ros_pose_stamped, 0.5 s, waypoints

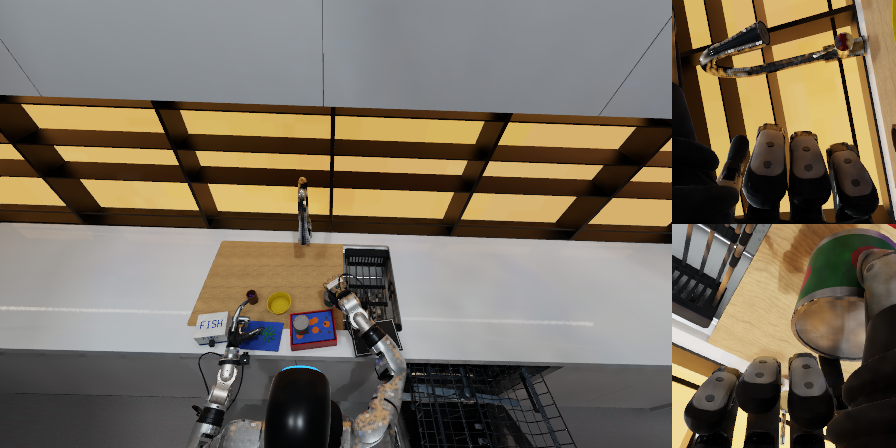R 427 -47 105, 13 9 -99, -90 -41 -16, 52, tips -10 -63 143, -10 -130 145, 3 -82 91, 19 -84 92, 32 -91 85. L 321 194 150, 53 -81 23, 81 57 15, 82, tips -13 51 139, -15 155 138, 6 89 85, 19 95 84, 32 100 78. Camera -66 -42 963, 71 -1 -71, 1 -100 3
right_pose: {position: {x: 0.4268, y: -0.0473, z: 0.1047}, orientation: {x: -0.839, y: 0.538, z: -0.032, w: 0.073}}
right_gripper: {position: 0.0524}
right_thumb: {thumb_x: -0.0098, thumb_y: -0.0631, thumb_z: 0.1434}
right_index: {index_x: -0.0095, index_y: -0.1303, index_z: 0.1451}
right_middle: {middle_x: 0.0034, middle_y: -0.0825, middle_z: 0.0913}
right_ring: {ring_x: 0.0187, ring_y: -0.0841, ring_z: 0.0918}
right_little: {little_x: 0.0319, little_y: -0.0911, little_z: 0.0845}
left_pose: {position: {x: 0.3206, y: 0.1945, z: 0.1504}, orientation: {x: 0.337, y: 0.519, z: -0.317, w: 0.718}}
left_gripper: {position: 0.0820}
left_thumb: {thumb_x: -0.0132, thumb_y: 0.0511, thumb_z: 0.1390}
left_index: {index_x: -0.0148, index_y: 0.1551, index_z: 0.1380}
left_middle: {middle_x: 0.0059, middle_y: 0.0888, middle_z: 0.0853}
left_ring: {ring_x: 0.0189, ring_y: 0.0951, ring_z: 0.0844}
left_little: {little_x: 0.0324, little_y: 0.1002, little_z: 0.0784}

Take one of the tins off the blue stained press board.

right_pose: {position: {x: 0.4656, y: -0.0630, z: 0.0726}, orientation: {x: -0.792, y: 0.606, z: -0.047, w: 0.066}}
right_gripper: {position: 0.0369}
right_index: {index_x: -0.0097, index_y: -0.1307, index_z: 0.1451}
left_pose: {position: {x: 0.3206, y: 0.1944, z: 0.1505}, orientation: {x: 0.337, y: 0.519, z: -0.317, w: 0.718}}
